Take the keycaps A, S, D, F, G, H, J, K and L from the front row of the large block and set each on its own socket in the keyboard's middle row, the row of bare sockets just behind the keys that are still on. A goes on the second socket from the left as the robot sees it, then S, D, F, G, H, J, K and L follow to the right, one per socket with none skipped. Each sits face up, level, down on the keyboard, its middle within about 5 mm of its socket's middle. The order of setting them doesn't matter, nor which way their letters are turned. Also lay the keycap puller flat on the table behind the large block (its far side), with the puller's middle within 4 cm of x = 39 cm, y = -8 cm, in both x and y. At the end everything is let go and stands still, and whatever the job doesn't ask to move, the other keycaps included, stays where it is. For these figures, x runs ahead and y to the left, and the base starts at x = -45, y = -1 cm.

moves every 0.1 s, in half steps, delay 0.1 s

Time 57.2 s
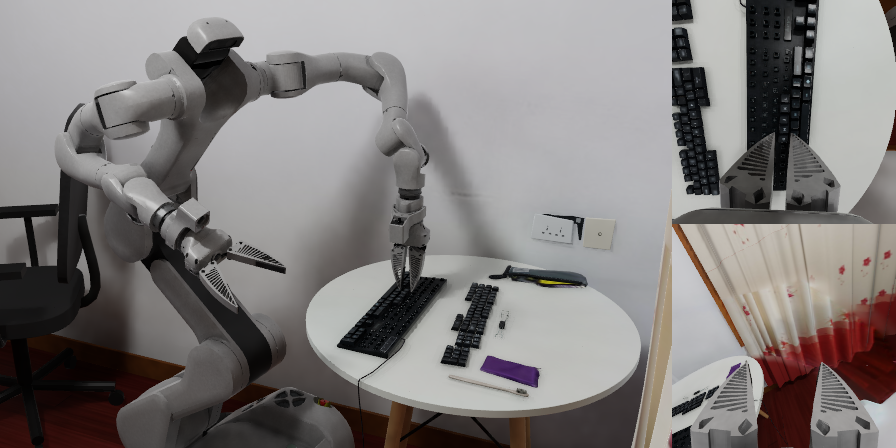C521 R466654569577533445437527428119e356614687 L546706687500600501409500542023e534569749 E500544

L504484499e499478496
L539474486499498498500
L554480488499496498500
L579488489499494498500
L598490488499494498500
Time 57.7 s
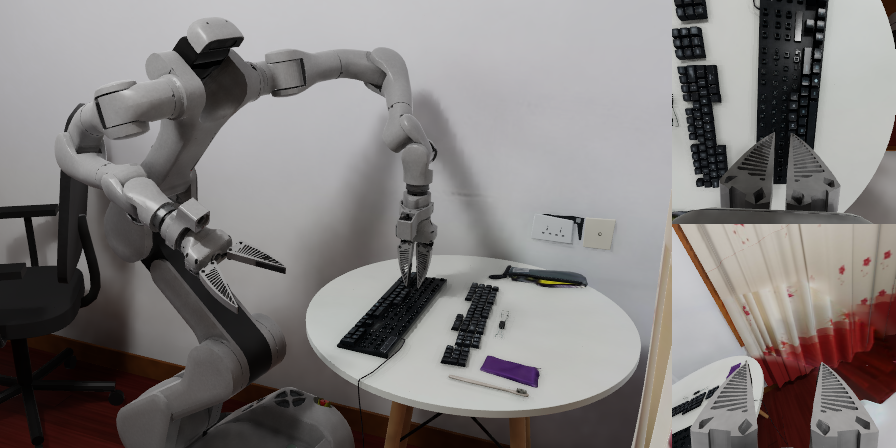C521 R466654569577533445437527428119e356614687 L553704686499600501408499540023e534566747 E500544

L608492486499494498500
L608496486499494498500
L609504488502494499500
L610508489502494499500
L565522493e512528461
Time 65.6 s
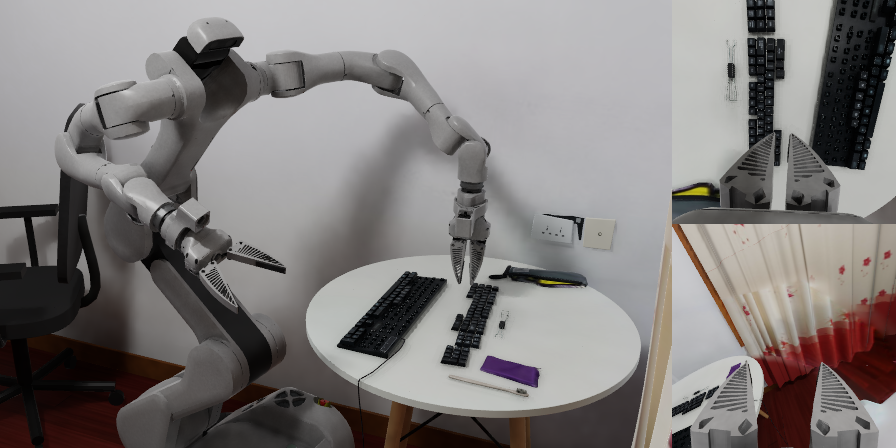C521 R466654569577533445437527428119e356614687 L586703687500600501406499534023e538567737 E500544

L497530499e503524498
L496524508
L499512506
L504504502
L506500501
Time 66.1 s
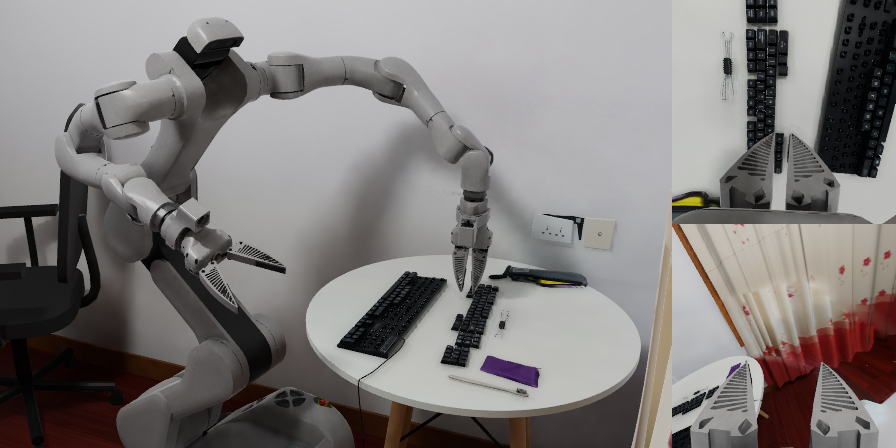C521 R466654569577533445437527428119e356614687 L586708686499600501406499534023e539571734 E500544

L506500501
hold
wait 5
L497506502
L493512504
L487514506
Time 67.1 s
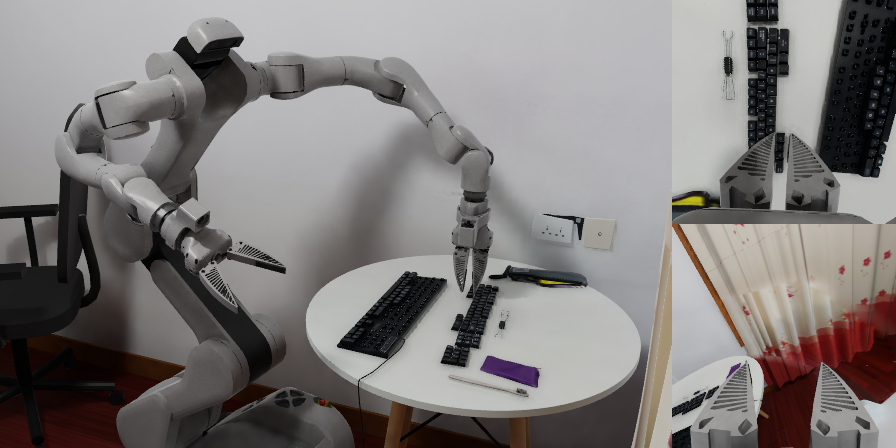C521 R466654569577533445437527428119e356614687 L586708687499600501406499534023e539571735 E500544

L484512505
L482508509
L482506512
L487496509
L491486508
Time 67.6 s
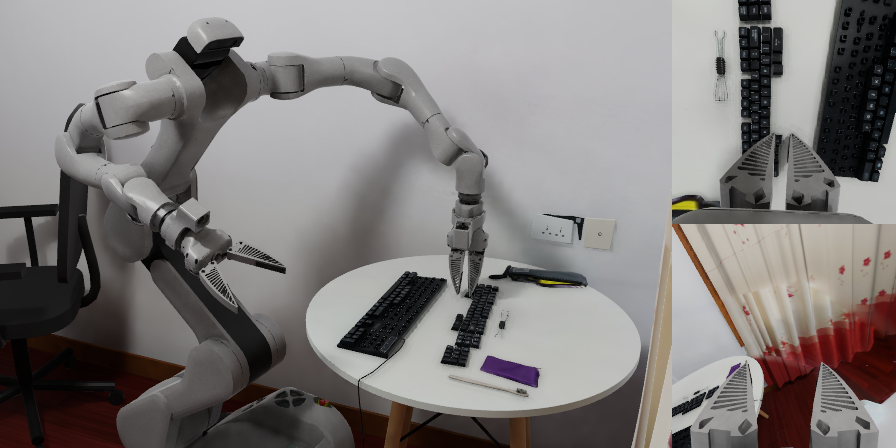C521 R466654569577533445437527428119e356614687 L583710687500600500406500535023e538572736 E500544

L508490502
L524496496
L516508495
L502520499
L497516499500500500495
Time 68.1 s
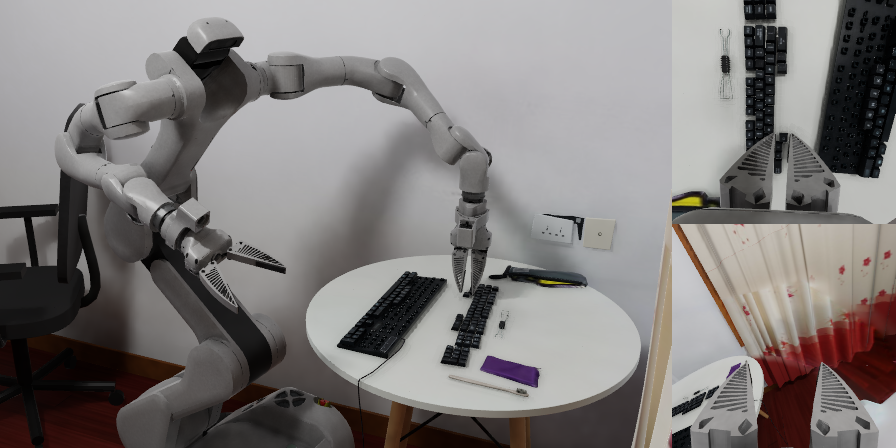C521 R466654569577533445437527428119e356614687 L586709687500600501406499534023e538571735 E500544

L497508499500500500495
L496502498500498500494
L496502498500498500494
L494502499500500500494
L496502501499500503495
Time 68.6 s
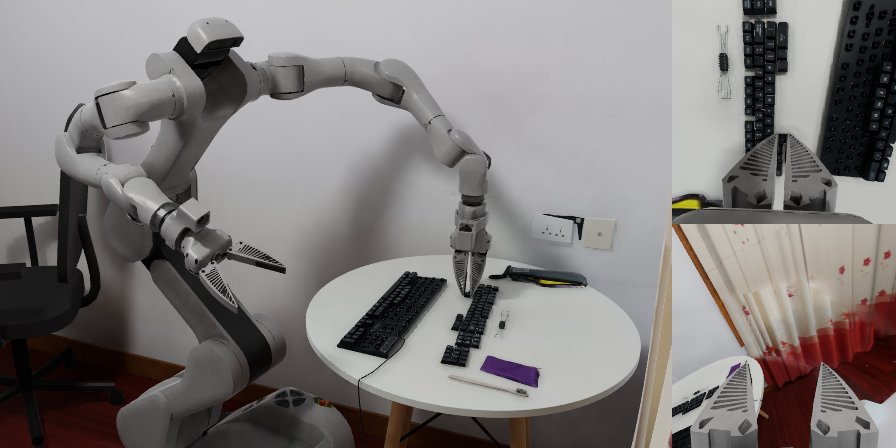C521 R466654569577533445437527428119e356614687 L586711687500600501406500534013e539572734 E500544

L498500501501498502495
hold
L498502501500500500507
L498492501
L496484501
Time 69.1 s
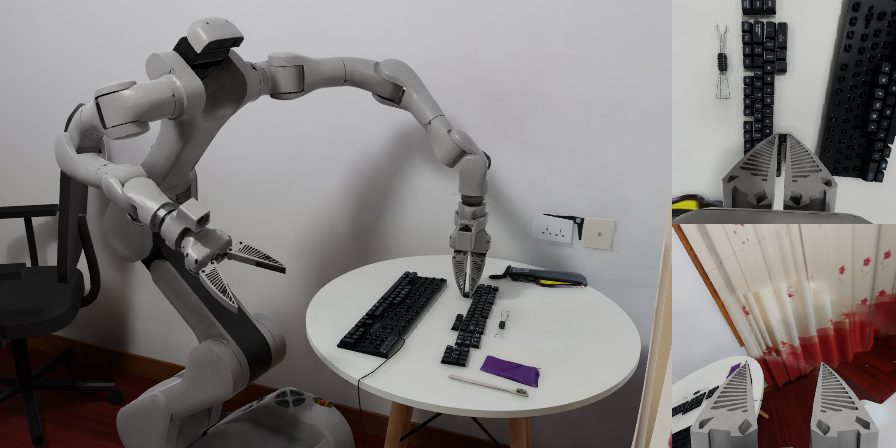C521 R466654569577533445437527428119e356614687 L585711687500600501406499534013e538572735 E500544

L486468504500502500500
L478456510500504500500
L451450516499506498500
L426452522501506497500
L411464525499506498500
